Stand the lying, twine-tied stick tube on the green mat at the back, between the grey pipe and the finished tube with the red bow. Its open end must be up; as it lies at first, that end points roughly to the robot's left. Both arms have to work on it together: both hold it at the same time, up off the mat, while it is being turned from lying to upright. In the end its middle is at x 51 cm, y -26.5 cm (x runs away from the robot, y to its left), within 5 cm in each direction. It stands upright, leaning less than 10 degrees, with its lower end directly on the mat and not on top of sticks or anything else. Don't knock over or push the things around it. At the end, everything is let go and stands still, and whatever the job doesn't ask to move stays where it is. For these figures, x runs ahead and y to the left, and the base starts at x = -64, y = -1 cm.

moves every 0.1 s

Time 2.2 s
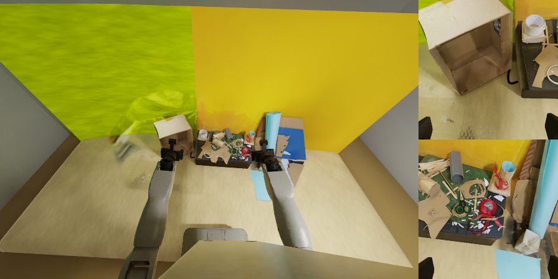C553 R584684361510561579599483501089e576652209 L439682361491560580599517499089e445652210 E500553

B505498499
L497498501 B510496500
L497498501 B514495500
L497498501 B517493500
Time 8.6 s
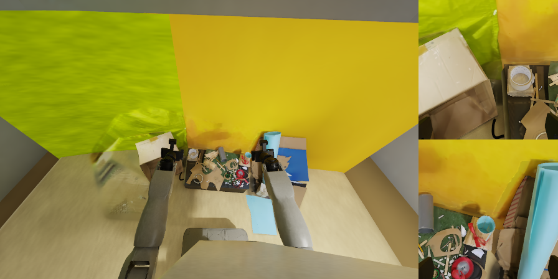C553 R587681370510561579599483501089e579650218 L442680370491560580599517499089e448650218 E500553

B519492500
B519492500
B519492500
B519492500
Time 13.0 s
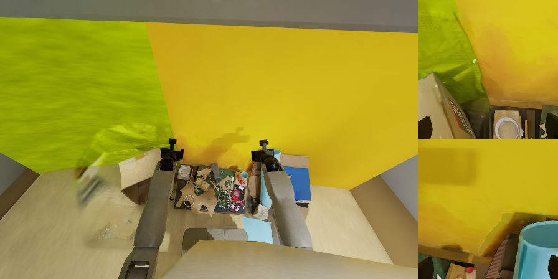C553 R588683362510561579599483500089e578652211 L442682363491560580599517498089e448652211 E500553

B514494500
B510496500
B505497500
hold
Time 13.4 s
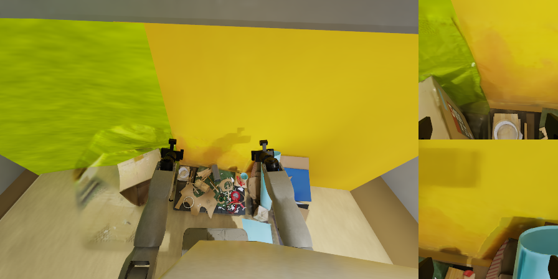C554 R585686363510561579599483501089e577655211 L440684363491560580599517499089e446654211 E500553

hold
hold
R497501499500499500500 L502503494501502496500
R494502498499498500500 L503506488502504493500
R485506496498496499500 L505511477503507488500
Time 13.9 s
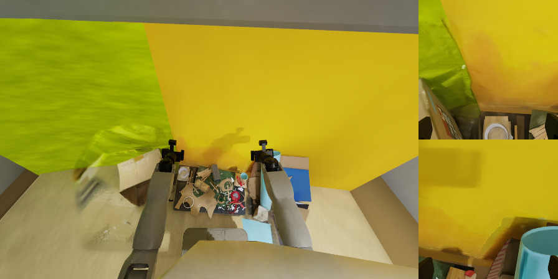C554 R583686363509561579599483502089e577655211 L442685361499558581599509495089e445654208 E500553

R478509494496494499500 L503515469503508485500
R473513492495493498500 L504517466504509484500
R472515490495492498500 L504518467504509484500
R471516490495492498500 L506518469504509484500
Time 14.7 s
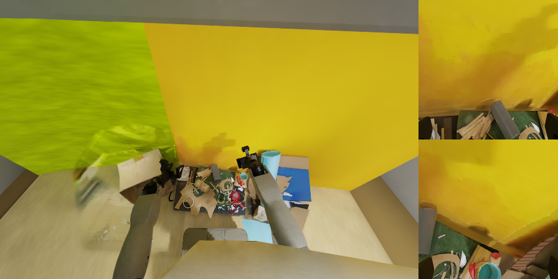C554 R559698355495571570595481526089e579654210 L448695339545536582588465467089e439651190 E500553

R473517492495492498500 L504521473503509484500
R473516493496492498500 L503521475504508484500
R473517493496492497500 L503521476504508483500
R473518492495492497500 L503523476504509483500
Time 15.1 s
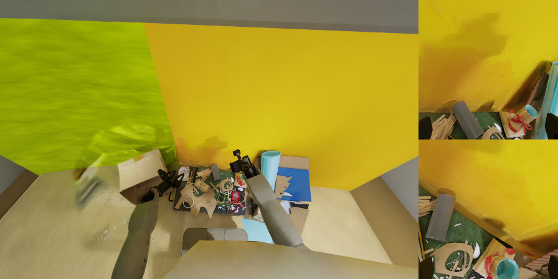C554 R547705351489576565590480538089e579654211 L451703328562517576571448454089e437651189 E500553

R472518493495493498500 L503523477504509484500
R474517494495493498500e493500508 L502523481504509484500
R473518494495493498500 L504522483505509484500
R471519493496493499500 L505525485505509484500
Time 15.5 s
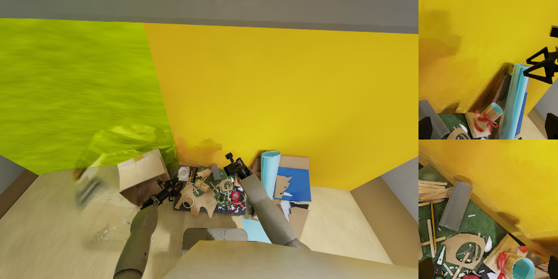C554 R537713348486580558586480548089e578654214 L452712318574496567550437441089e437652196 E500553

R469519493496492499500 L505527485504508483500
R472520494496492498500 L505529487504508483500
R475519495496493498500 L506531488504508484500
R485510499498496499500 L505520496503505490500
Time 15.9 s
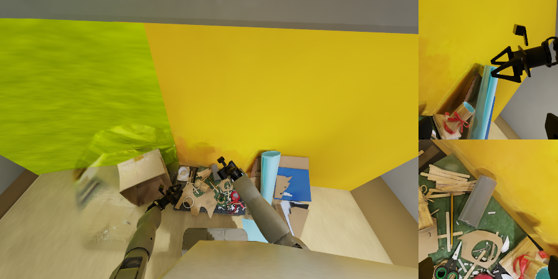C554 R526721345482584552580482557089e576654218 L453722310578478558530431434089e438653213 E500553

R483511498498496499500 L504515500503504492500e502497552
R478517495496494499500 L503515499502504492500
R473522494495493499500 L501513501501503494500
R472521494496493499500e488520509 L496510503502502496500
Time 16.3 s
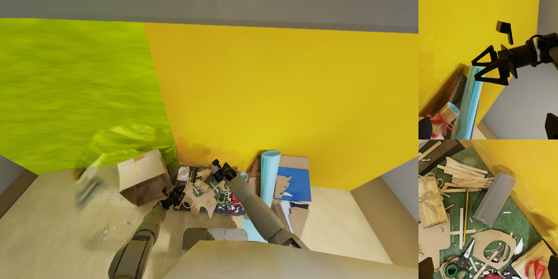C553 R518727338479587545575484565089e574656218 L457727307578468554519431431089e439653224 E500553

R474524496497493498500e488527508 L493511501503501497500
R473529494496494499500 L498519492501503497500
R473531493496494499500 L500520490500503496500
R476531496497494498500 L502520491500503496500
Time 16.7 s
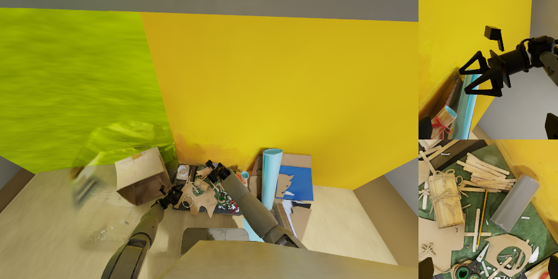C555 R509728336477589539567486572089e574656222 L458722305577463552515431429089e438653219 E500553

R477532496497494498500 L501518494501503497500
R477532496497494499500 L500517496501502497500
R479531497497494499500 L499517496501502497500
R480530496496494499500e487528508 L497518496501503498500e493529489
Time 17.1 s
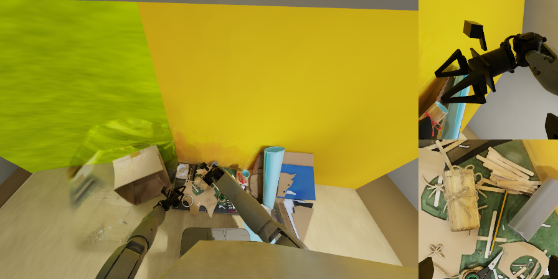C553 R499728334476592532561489578089e568651227 L458716304577460549509430429089e431649218 E500553

R482528498497495499500e484524507 L492514501e491523495
R488520500e487516503 L495511501502500498500e486513501
R488521497499498500500 L502513497501502497500
R488522497499497500500 L500515497501503498500
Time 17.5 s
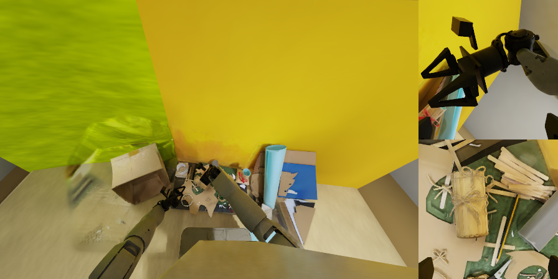C554 R493733333475592529558490581089e562656228 L457718303577457547505431428089e425652217 E500553

R487527497498497499500 L493515501
R489528498498498499500 L494517501502501498500
R491526499499498499500 L499518498501501498500
R492523500 L502519498501502498500e497529493
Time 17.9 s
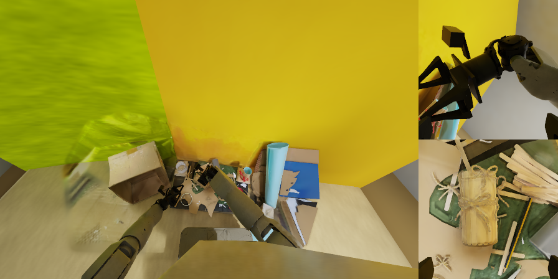C554 R495730334476593527555491583089e566652232 L461710305576454546503432427089e427647218 E500553

R494523500499498500500 L501519498501502498500e498530492
R496522499 L501521497500501497500
R497519501e495530496 L502524495500501498500
R499516501e494530494 L501524496500501498500
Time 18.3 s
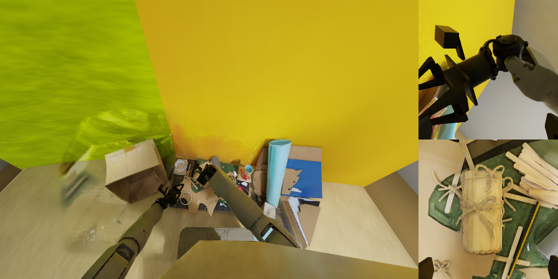C553 R493724335476593526554491584089e565649233 L460705305575451544501433426089e426645216 E500553

R499516501 L501523497
R495514495 L499517499
R497511496 L499514499
R499507498 L499513499500501499500
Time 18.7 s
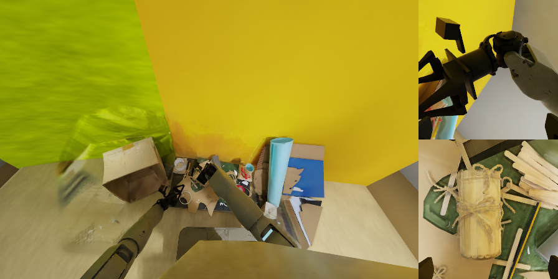C554 R491725333475593526554491584089e563653231 L460708302575451545499432427089e424648214 E500553

R498504499e497519496 L497512500e490514501
R499505500e495516495 L494509504
R500508499 L497510503
R498507497 L499510501
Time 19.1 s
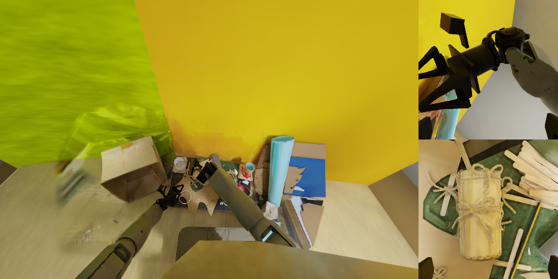C553 R490719335475593526554491583089e561650231 L458705305575450544498432426089e419644217 E500553

R499505498 L500510500
R500503499 L500508501
R499503499e494507495 L498506501
R500503499e493504495 L499503501
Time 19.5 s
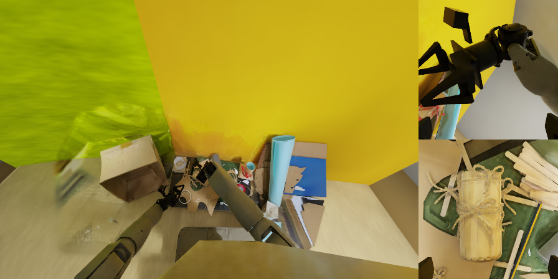C553 R492716337476593526554490584089e563650233 L460704306575450544498432426089e421644219 E500553

R499503498 L499501502
R497501498 L498501502
L498501501
R501501501 L498501501
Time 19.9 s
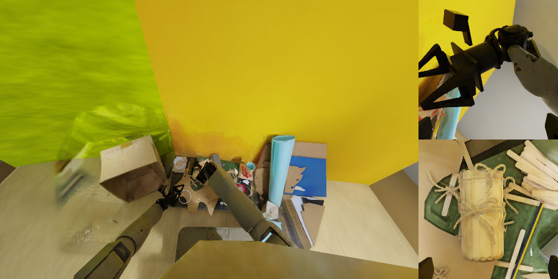C553 R491717337475593526554491584089e562650232 L460704306575450544499433426089e421643219 E500553

hold
hold
hold
R501502500
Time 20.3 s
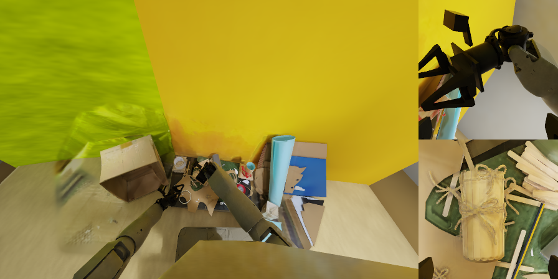C553 R491717336475593526554491584089e562650232 L460704306575450544499433426089e420643220 E500553

R501502501
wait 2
R501506500
R502511501
R504525501
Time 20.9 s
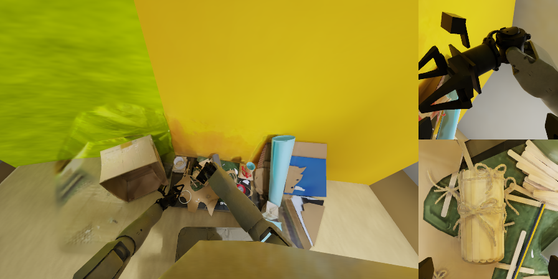C553 R492719337475593526553491584089e561650232 L460704306575450544499433426089e420643220 E500553

R505536501500499500500
R503528498
R502527499e488500501
R501530502e486499504
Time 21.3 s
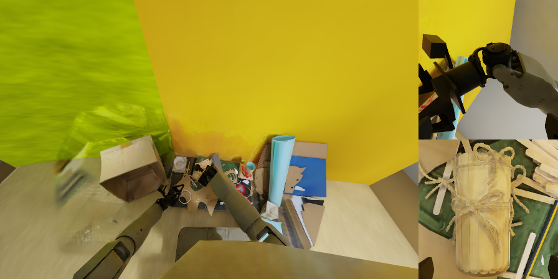C553 R494731337474593525553491585089e559649232 L460704306575450544499433426089e420643220 E500553

R499525501
R498526497
R500527502
R500525502
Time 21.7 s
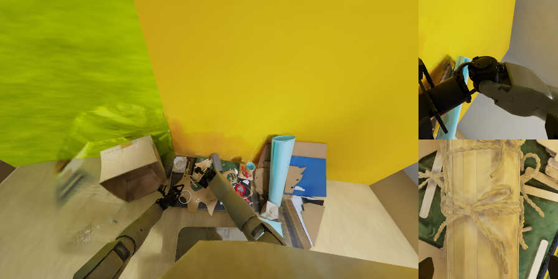C553 R494742336475594525552492585089e555648234 L460704306575450544499433426089e420643220 E500553

R500521501
R499517502
R499515503
R499513502e501498512
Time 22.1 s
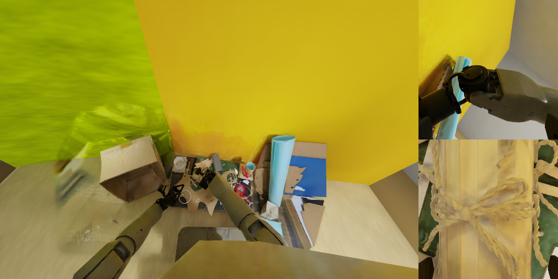C553 R494749336475593525552492585089e552647237 L460704306575450544499433426089e420643220 E500553

R499511502e503499512
R501509504
R505506506
R503506503
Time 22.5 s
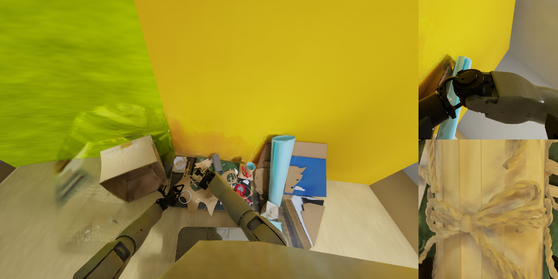C553 R493752336474593525552492585089e552647240 L460704306575450544499433426089e420643220 E500553

R501507501
R502509502
R500507502e503499509
R499503502e504500507
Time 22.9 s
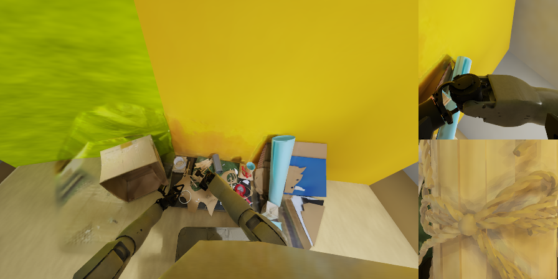C553 R493754335474593524552493585089e552646241 L460704306575450544499433426089e420643220 E500553

R501500504
R504500505
R504501503
R503501502
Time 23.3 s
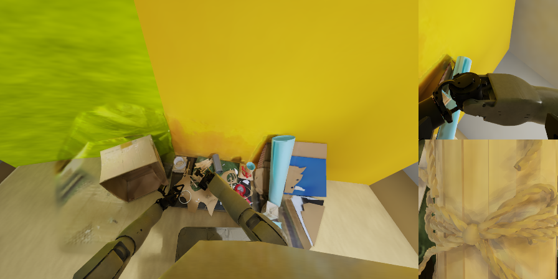C553 R492754336474593524552493585089e552646242 L460704306575450544499433426089e420643220 E500553

R503502502
R501501501
hold
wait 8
R500502500500499500494
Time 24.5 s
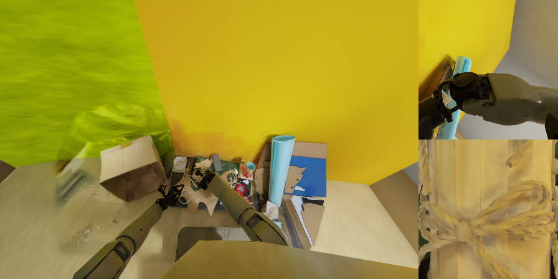C553 R493754336474593525552492585088e553646242 L460704306575450544499433426089e420643220 E500553

R500502500500499500494
R500502500500500500488
R499501501500500500488
R499501500500500500488
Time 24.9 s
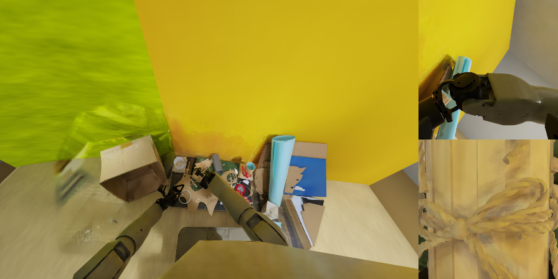C553 R493754336474593525552492585071e553646242 L460704306575450544499433426089e420643220 E500553

R499501500500500500488
R499501500500500500488
R499501500500500500488
R500501500500500500494
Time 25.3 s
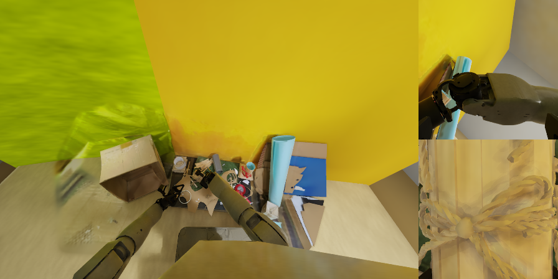C553 R493754336474593525552492585067e553646242 L460704306575450544499433426089e420643220 E500553

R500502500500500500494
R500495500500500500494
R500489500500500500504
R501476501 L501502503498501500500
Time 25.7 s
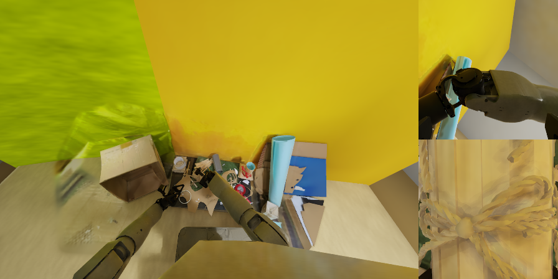C553 R493750337474593525552492585067e554647241 L460704306575450544499433426089e420643220 E500553

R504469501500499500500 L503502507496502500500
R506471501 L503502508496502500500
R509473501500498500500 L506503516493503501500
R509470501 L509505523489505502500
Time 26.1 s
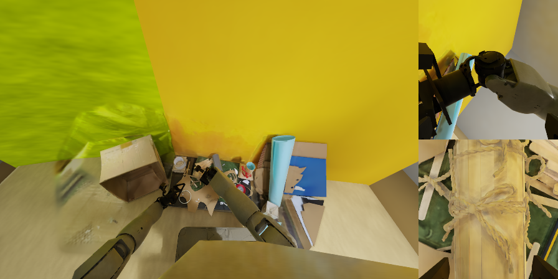C553 R494737338474593524551492586062e561648238 L461705310577455545497426432089e420643222 E500553

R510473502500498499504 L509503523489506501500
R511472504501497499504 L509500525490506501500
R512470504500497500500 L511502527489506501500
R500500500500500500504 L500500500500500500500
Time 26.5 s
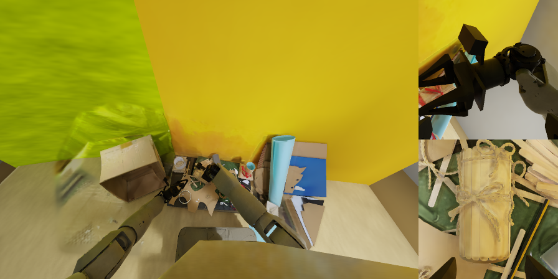C553 R498726339473593524548492587053e569649238 L465705319581462545493418443089e419642227 E500553

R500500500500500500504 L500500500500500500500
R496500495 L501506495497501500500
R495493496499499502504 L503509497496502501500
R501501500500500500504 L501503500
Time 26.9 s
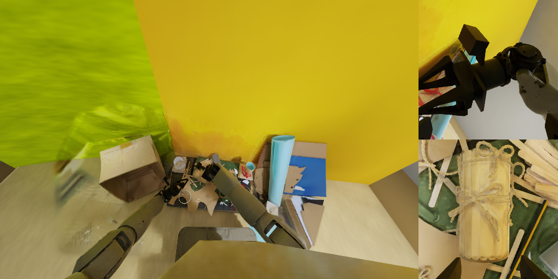C553 R496726338473593523547492588044e569649238 L465705319581462545493418443089e419642227 E500553

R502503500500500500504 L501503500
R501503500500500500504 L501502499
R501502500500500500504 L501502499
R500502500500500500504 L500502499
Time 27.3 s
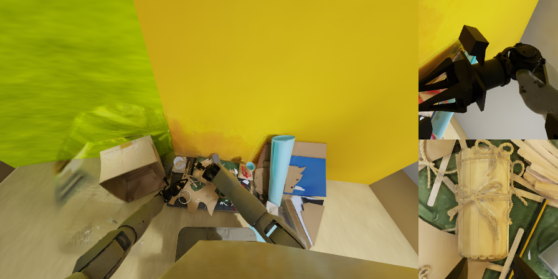C553 R497726338473594523547492588034e569649238 L464705319581462545493418443089e419642227 E500553

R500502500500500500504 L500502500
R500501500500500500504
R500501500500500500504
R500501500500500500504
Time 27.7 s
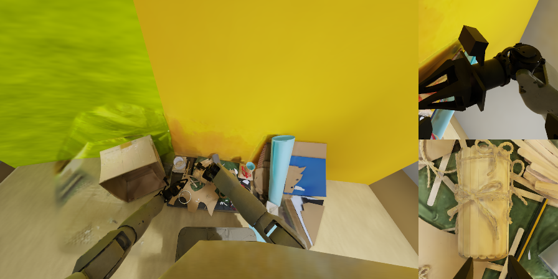C553 R497726338473594523547492588025e569649238 L464705319581462545493418443089e419642227 E500553

R500502500500500500504
R500501500500500500504
R500501500500500500504
R500501500500500500504
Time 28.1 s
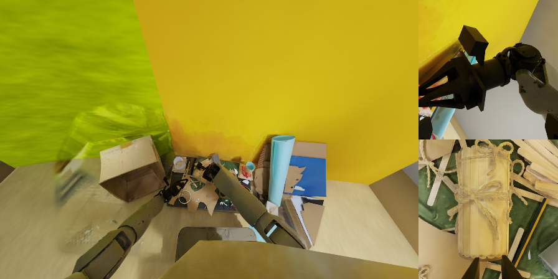C553 R497726338473594523547492588016e569649238 L464705319581462545493418443089e419642227 E500553

R500502500500500500504
R500501500500500500504
R500501500500500500504
R500501500500500500504
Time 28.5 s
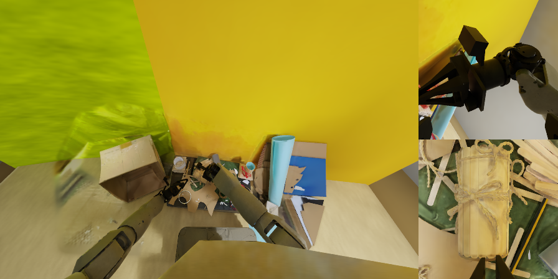C553 R497726338473594523547492588007e569649238 L464705319581462545493418443089e419642227 E500553

R500502500500500500504
R500502500500500500504
R500501500500500500504
R499501500500500500504
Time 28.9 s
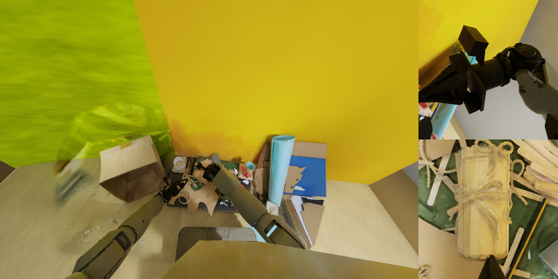C553 R497726338473594523547492588000e569649238 L464705319581462545493418443089e419642227 E500553

hold
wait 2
R500501500500500500540
R500501500500500500540
R500501500500500500540
